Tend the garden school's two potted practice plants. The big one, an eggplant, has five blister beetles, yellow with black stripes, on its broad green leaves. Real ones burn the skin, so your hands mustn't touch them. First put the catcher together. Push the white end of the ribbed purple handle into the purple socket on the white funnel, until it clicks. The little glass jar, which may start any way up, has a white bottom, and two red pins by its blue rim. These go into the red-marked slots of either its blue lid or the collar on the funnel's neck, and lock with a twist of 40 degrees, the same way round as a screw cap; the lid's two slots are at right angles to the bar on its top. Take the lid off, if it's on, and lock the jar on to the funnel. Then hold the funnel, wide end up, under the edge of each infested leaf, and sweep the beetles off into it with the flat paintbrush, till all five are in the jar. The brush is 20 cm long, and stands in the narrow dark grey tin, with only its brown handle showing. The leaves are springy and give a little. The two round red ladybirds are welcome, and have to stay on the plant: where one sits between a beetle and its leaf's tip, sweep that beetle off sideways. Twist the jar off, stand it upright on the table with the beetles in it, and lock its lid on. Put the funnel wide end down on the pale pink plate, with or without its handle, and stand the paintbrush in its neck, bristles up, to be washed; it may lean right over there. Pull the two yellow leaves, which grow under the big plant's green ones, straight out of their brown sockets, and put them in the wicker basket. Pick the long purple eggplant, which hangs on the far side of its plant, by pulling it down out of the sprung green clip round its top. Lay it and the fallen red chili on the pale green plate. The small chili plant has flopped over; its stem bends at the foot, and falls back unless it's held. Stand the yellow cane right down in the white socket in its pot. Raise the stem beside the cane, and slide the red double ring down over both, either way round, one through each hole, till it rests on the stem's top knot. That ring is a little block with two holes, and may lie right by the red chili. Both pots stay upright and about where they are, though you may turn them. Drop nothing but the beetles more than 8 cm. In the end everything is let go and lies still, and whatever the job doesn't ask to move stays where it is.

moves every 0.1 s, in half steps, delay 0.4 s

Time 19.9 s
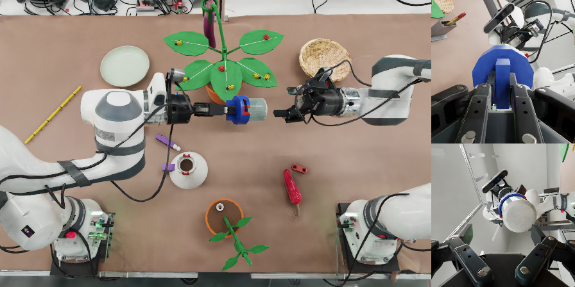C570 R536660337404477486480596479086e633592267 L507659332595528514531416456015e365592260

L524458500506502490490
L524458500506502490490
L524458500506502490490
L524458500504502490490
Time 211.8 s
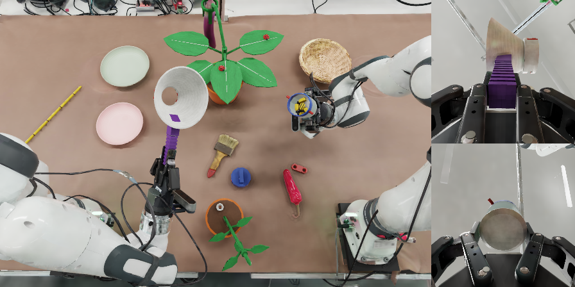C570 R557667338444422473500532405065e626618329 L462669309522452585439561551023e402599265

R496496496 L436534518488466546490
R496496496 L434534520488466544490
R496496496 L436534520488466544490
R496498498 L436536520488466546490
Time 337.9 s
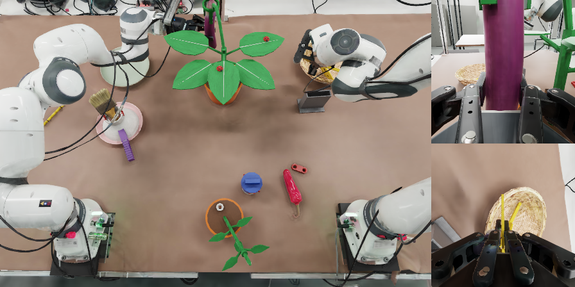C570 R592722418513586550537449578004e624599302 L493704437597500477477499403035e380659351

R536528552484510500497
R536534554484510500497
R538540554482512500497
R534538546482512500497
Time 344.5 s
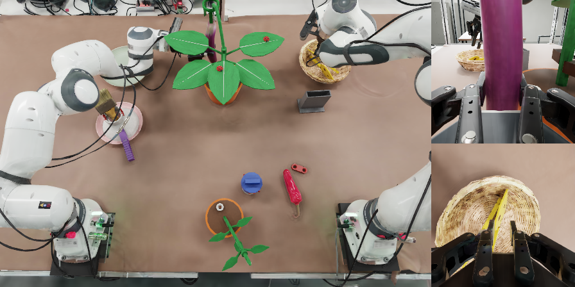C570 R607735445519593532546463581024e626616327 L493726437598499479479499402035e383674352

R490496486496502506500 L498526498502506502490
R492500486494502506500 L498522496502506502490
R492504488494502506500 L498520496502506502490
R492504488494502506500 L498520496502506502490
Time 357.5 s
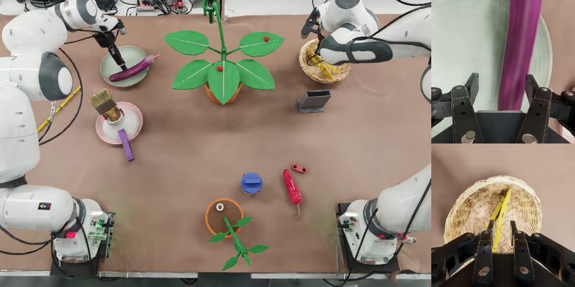C570 R606732443517594529547466582024e627614325 L390752436530590468541457419055e372645348

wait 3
L498494500
L498488502
L494472506
L488458508
L488440504
L488428500500496500500
L504426476500492502507
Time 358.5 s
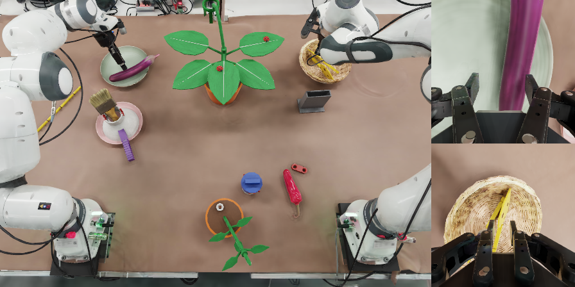C570 R606732443517594529547466582024e627614325 L390752436530590468541458419055e372645348

L522426452500488502507
L541436424498482502510
L557448402500480502500
L563458390500480502500
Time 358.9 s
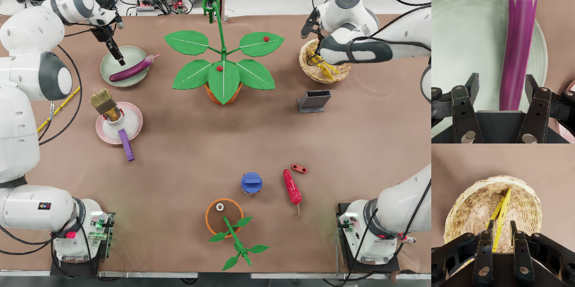C570 R606732443517594529547466582024e627614325 L390746439530590469540459418055e372644348

L563466380500480502500
L559468376500478502500
L557470378502478502500
L539474398502482502500
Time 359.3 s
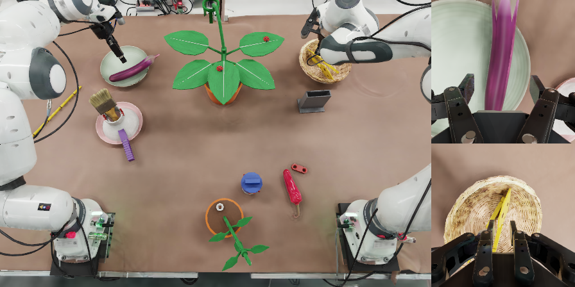C570 R606732443517594529547466582024e627614325 L395739435532591472544460420065e374634343

L541474398502482502506
L545472398502480502506
L553474392502480502506
L543476404502484502500
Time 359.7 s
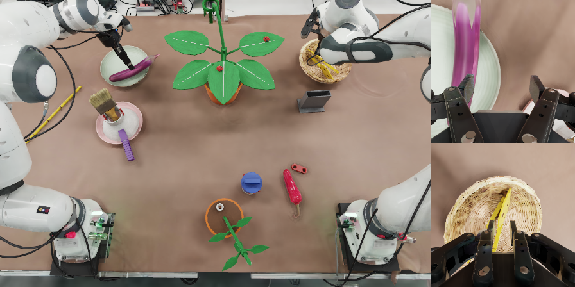C570 R606732443517594529547466582024e627614325 L405736424534591475550460423065e377621334

L545474402502484502500
L545474400502482502500
L551472394504480502500
L539476406504482502500
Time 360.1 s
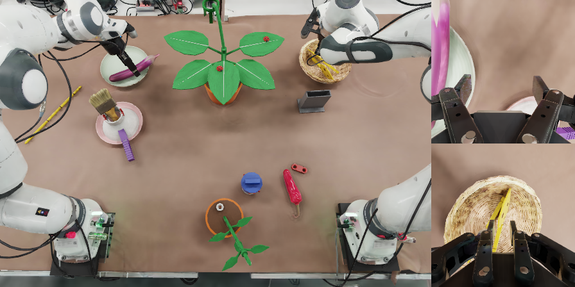C570 R606732443517594529547466582024e627614325 L412734414535591478555462426071e379613326

L541474402504482500507
L541474398504482500507
L545474392504480502506
L535478406502484502500
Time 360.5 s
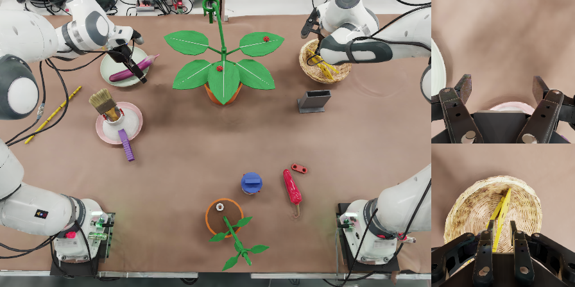C570 R606732443517594529547466582024e627614325 L418733406536592481559462429071e380608320

L537476402502484502500
L539476402504482502500
L543476396504480502500
L533478408504484502500
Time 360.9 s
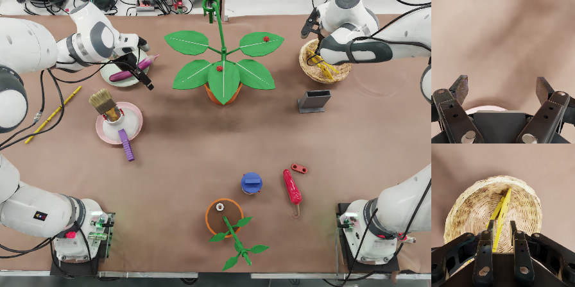C570 R606732443517594529547466582024e627614325 L427731396537592486564464432078e380602311

L533476404504484502500
L535476404504484502500
L541474398506482502500
L529478412504484502500
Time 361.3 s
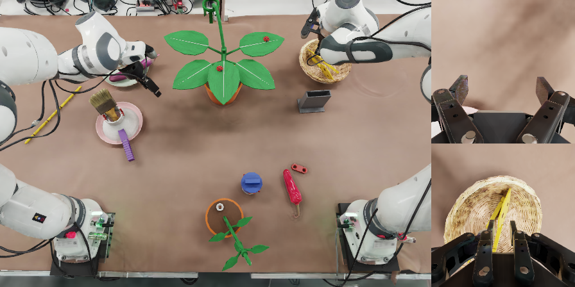C570 R606732443517594529547466582024e627614325 L435729387537592489568465436078e381599303

L531476410504484502500
L533476412504482500500
L541474408506480500500
L529478420506484502500
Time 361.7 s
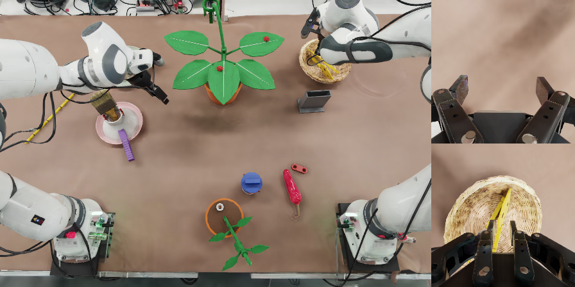C570 R606732443517594529547466582024e627614325 L443727378538592492572466440078e380596296

L531476418506484502500
L533474420504484502500
L541472418504482502500
L529476430504486502500
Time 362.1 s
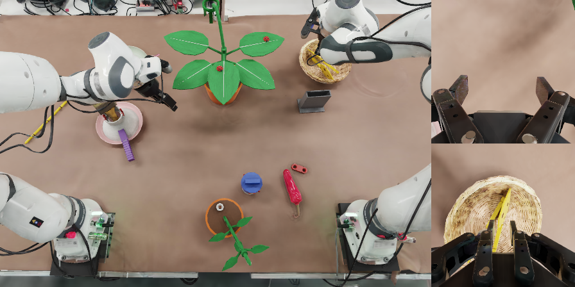C570 R606732443517594529547466582024e627614325 L452724369538592496576466444078e380594290

L531476430506484502500
L531476430506484502500
L537474426506482502500
L524478436506486504500
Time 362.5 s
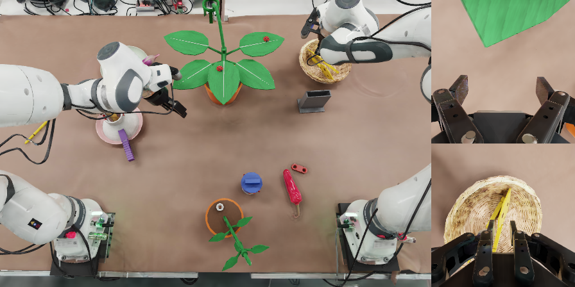C570 R606732443517594529547466582024e627614325 L461721361538592499579467448078e380593285

L524478436508486504500
L524478438508486506500
L532476434508484506500
L520480444508488506500
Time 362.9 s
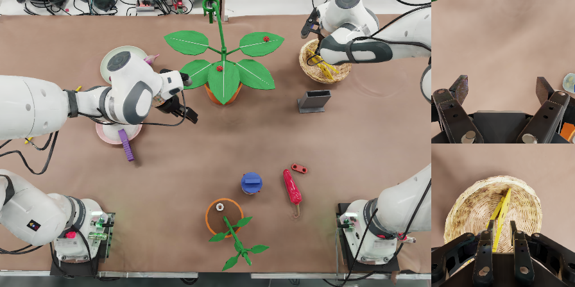C570 R606732443517594529547466582024e627614325 L471718353540592502582466454078e380593281

L524476444508488504500
L528474446510486504500
L538472442510484504500
L530476450508488504500
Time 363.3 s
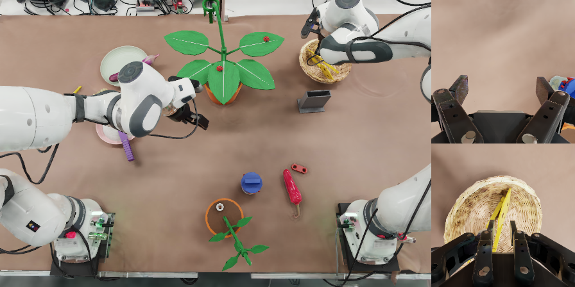C570 R606732443517594529547466582024e627614325 L480715345539592505585466459078e381593279

L534474450508488502500
L536474454508486502500
L544472450510484504500
L532478460508486504500
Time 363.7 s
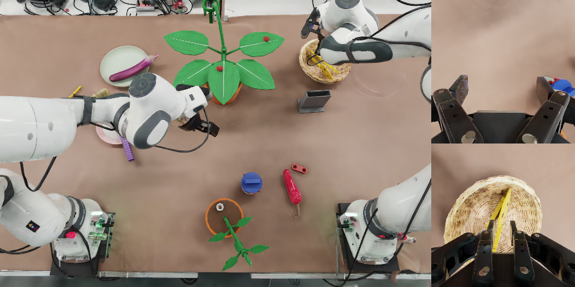C570 R606732443517594529547466581024e627614325 L486713339538592508587468463078e382593276

L536480460508486502500
L538484462508486502500
L548484458506484504500
L538490464504488504500
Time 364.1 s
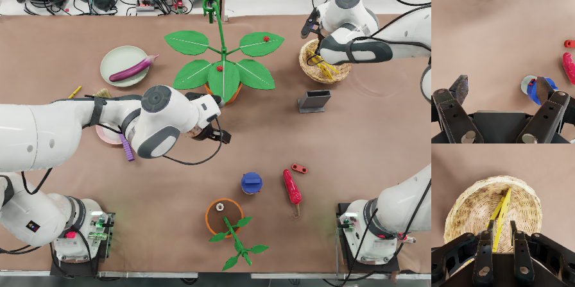C570 R606732443517594529547466581024e627614325 L496709329537592512589468468078e383593275

L546492462504488504500
L550494460504488504500
L560494454504486504500
L548498462502490504500
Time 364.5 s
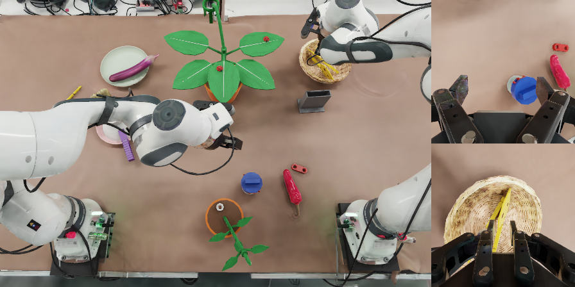C570 R606732443517594529547466581024e627614325 L504704323537592517591469473078e384593274

L554502460502488504500
L558506460502486504500
L566508454504484502500
L576522445504482502500
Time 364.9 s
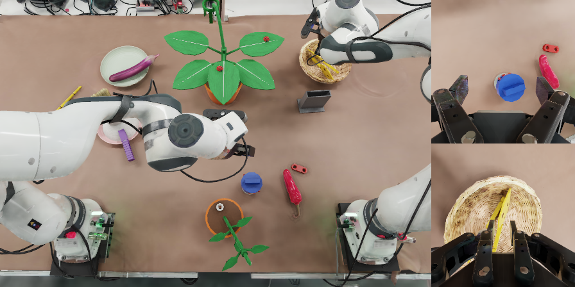C570 R606732443517594529547466581024e627614325 L511701317535591521592469477078e386593275

L582536443504482502500
L576544449502482502500
L574562459502482502500
L570574471504480502500
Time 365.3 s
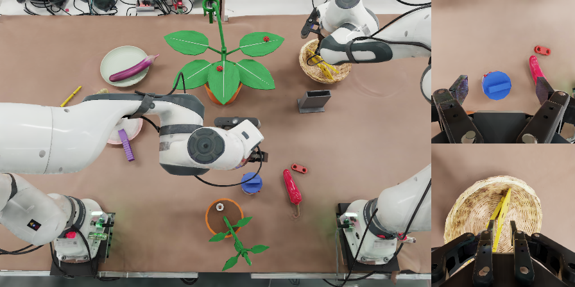C570 R606732443517594529547466581024e627614325 L521700311533591525594470484078e391595281

L570582475506478500500
L554564480506484500500
L554562478508486500500
L554560478510484500500
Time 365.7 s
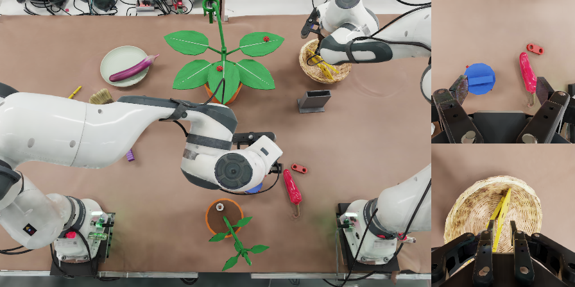C570 R606732443517594529547466581024e627614325 L531704304530591529595471493078e401600288

L560562478512480498500e580564507
L552550478510484498500e566554504
L556556474508484498500
L560562478508484498500
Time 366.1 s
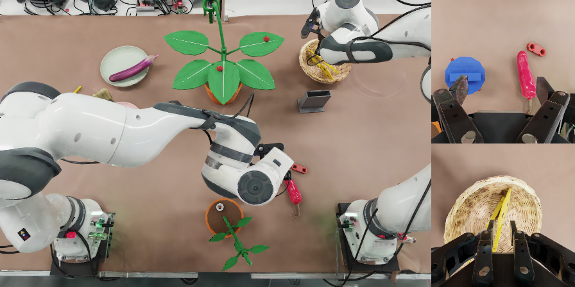C570 R606732443517594529547466581024e627614325 L539715301526591532596472502078e413608293

L566566480510482498500
L556552480510486496500
L560556476510484496500
L562554476510484496500
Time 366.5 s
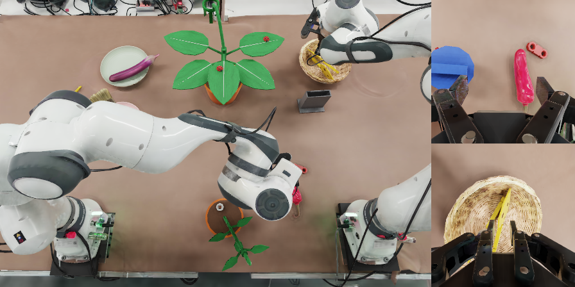C570 R606732443517594529547466581024e627614325 L546724299522590537596472510078e422616294

L562552478512484496500
L558544478510486496500
L554538480510488496500
L548530484508490496500
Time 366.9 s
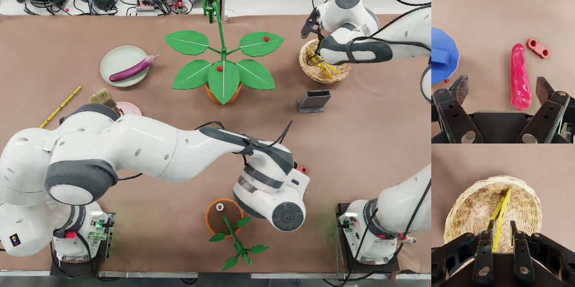C570 R606732443517594529547466581024e627614325 L552732297519590540595472517078e431625292

L542522488510492494500
L536516490508492494500
L530510490508494494500
L528506488508496496500
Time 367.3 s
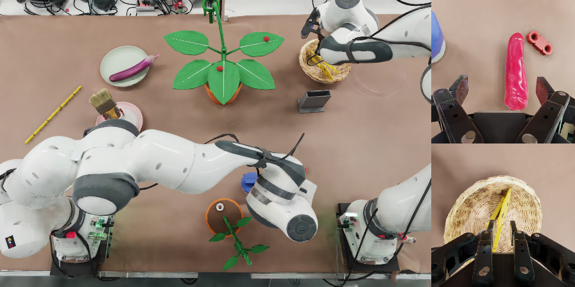C570 R606732443517594529547466581024e627614325 L558741294514589544593473525078e439636288

L526504488508496496500
L524502488508496496500
L524504488508496496500
L520502488508496496500
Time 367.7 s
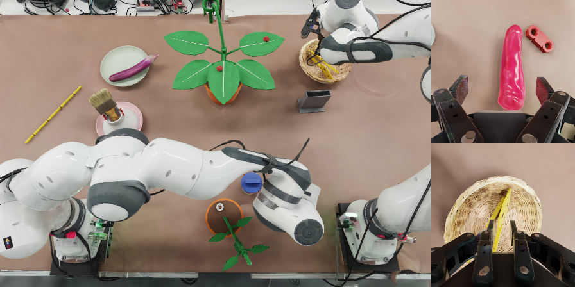C570 R606732443517594529547466581024e627614325 L562746293513588545592472528078e443642286

L518498490508498496500
L514494490508500496500
L512490490506500496500
L510488492506500496500
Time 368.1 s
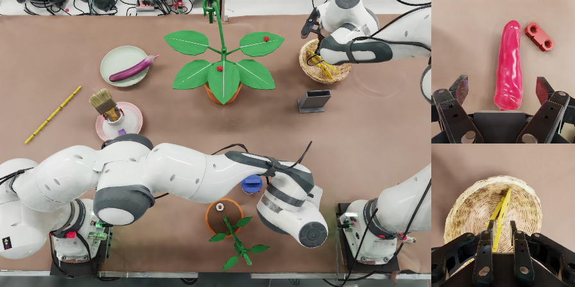C570 R606732443517594529547466581024e627614325 L564747293512588546591472530078e445646284

L508486492506500496500
L508488490506502496500
L508490490506502496500
L506490490506502496500
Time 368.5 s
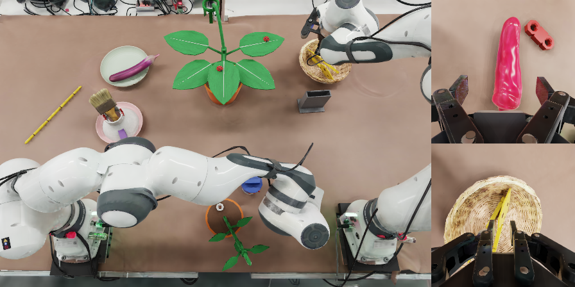C570 R606732443517594529547466581024e627614325 L565748293511588547591472531078e446648283

L506490490506502496500
L506490490506502496500
L506490490506502496500
L506490490506502496500
L506490490506502496500
L504492492
L500494496
L498496500
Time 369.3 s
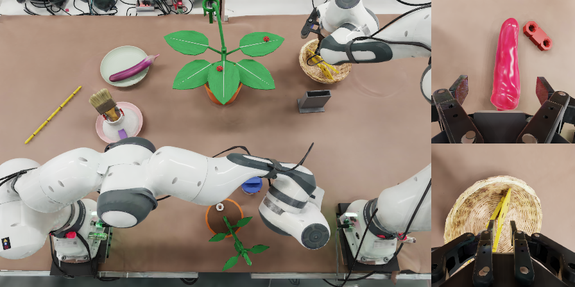C570 R606732443517594529547466581024e627614325 L565748293512587547591471531078e446648283

L498496504
L498496504
L498496504
L498496504
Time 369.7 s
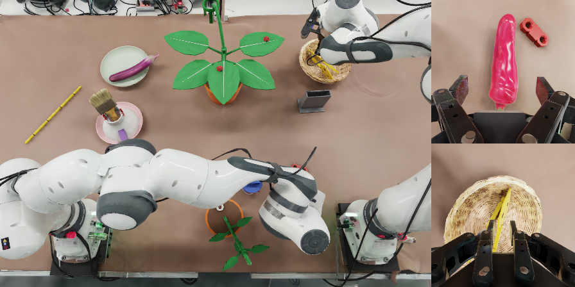C570 R606732443517594529547466581024e627614325 L566747291513586549591470529078e446648282

L498496504
L498496504
L498496502
L496498502
L496498502
L498500504
L498504504
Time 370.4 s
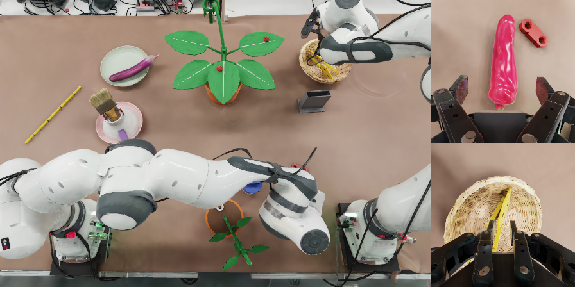C570 R606732443517594529547466581024e627614325 L566747292514586549591469529078e446648282

L500516510
L502526514
L504536518498502500500
L506542518
L512542516496504498500
L512532510
L514526508
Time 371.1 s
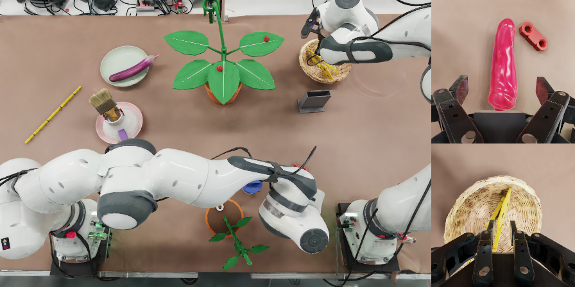C570 R606732443517594529547466581024e627614325 L566748293513586550591469529078e446649282

L516522506496504498500
L516522508
L516524508496504498500
L516522506496504498500
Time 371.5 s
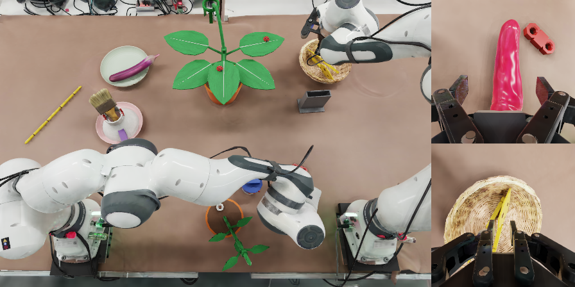C570 R606732443517594529547466581024e627614325 L565753296513586550591470529078e446651283

L516520506496506498500
L514520506496506498500
L514516504496506500500
L512512502496504500500
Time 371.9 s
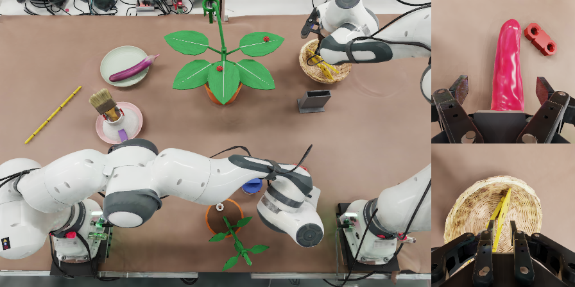C570 R606732443517594529547466581024e627614325 L566755297513585550591469529078e447652284

L512510502496504500500
L512508500496504500500
L512508500496506500500
L512508500496506500500
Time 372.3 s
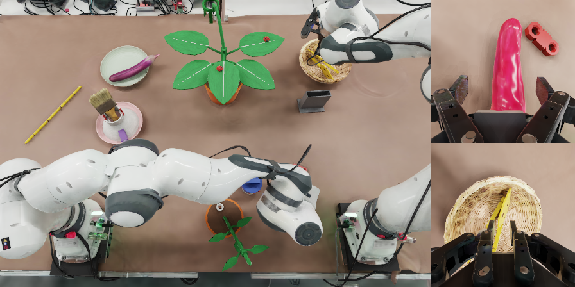C570 R606732443517594529547466581024e627614325 L566756298513585550591469528078e447653284

L510510498496506500500
L510510498496506500500
L510510498496506500500
L510508498496506500500
L510508498496506500500
L510508500
L510506502
L510506502
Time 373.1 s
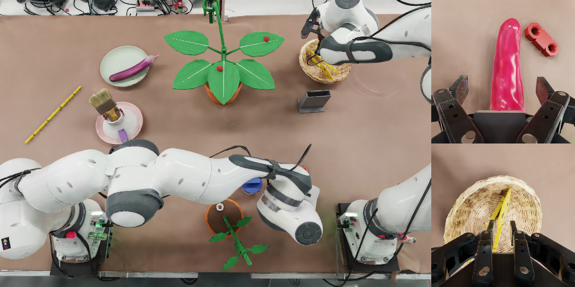C570 R606732443517594529547466581024e627614325 L566756298513585550591469528078e447654284

L508506502
L508506500
L508506500
L508506500
L508506500
L508506500
L506506500
L504504500
L502502498
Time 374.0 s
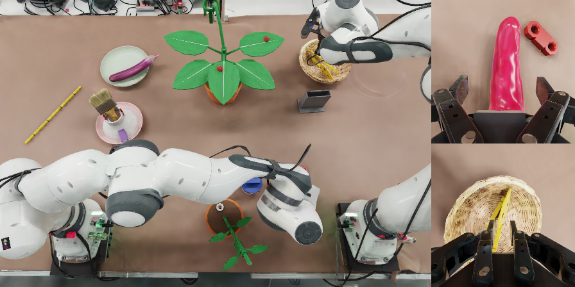C570 R606732443517594529547466581024e627614325 L567757298514586550591469528078e447654284

L502500496
L502500494
L500500494
L500500494
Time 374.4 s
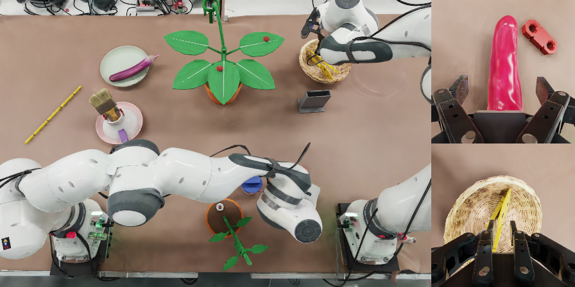C570 R606732443517594529547466581024e627614325 L568758298515586549591469527078e447655284

L500500496
L500500496
L500500496
L498500496
L498502496
L498502496
L498502496
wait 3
L498500500500498500460
L498500500500498500460
L498500500500498500460
L498500500500498500460
L498500500500498500460
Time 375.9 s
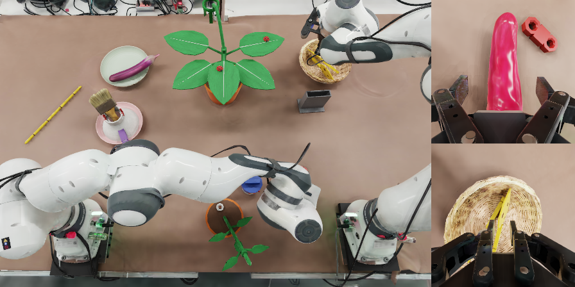C570 R606732443517594529547466581024e627614325 L568758298515586549591469526077e447655284

L498500500500498500463
L498500500500498500464
L498500500500498500464
L498500500500498500464
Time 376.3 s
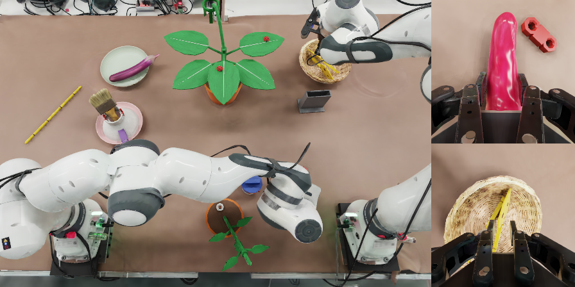C570 R606732443517594529547466581024e627614325 L568757298515586548591469526037e447655284

hold
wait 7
L500494500
L500490500
L500476500
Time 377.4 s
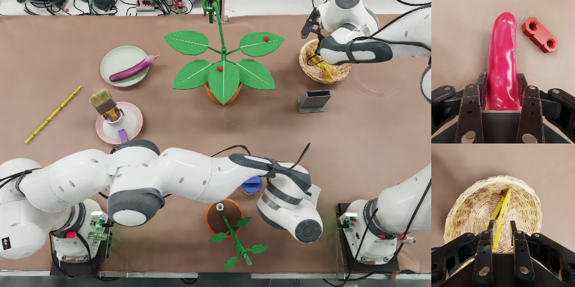C570 R606732443517594529547466581024e627614325 L568758298515586549591469527036e447655284

L500462500
L492442504500504502490
L484424508502506502490
L462406518502512506490
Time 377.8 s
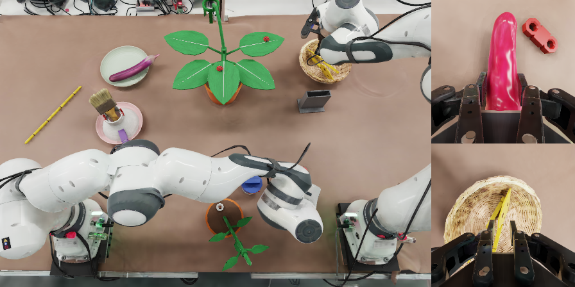C570 R606732443517594529547466581024e627614325 L568757298515586549591469527036e447655284

L440396528504518508490
L404392543504526512490
L376392553504532514490
L388420541504528512490
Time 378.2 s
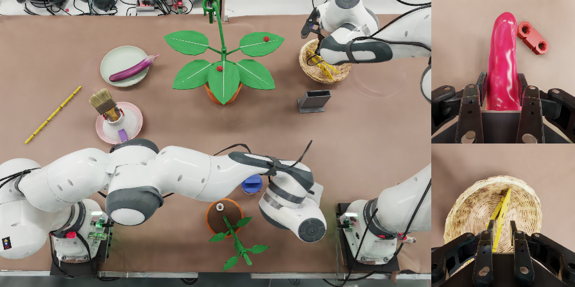C570 R606732443517594529547466581024e627614325 L569752298515586548590468528036e446652285

L372422547504530514490
L362424547504534514490
L352418551504538516490
L374436541502528512490
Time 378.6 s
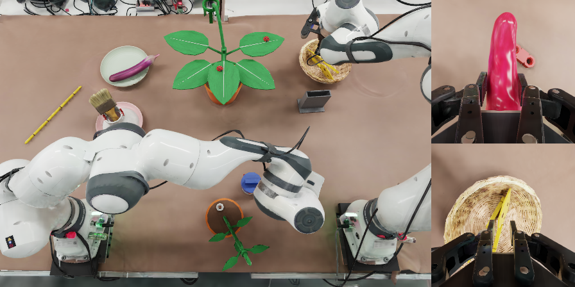C570 R606732443517594529547466581024e627614325 L564738304517586548593470520036e440639290

L366428545504528512490
L370440541504526512490
L370448539502526512490
L370452545502526512490
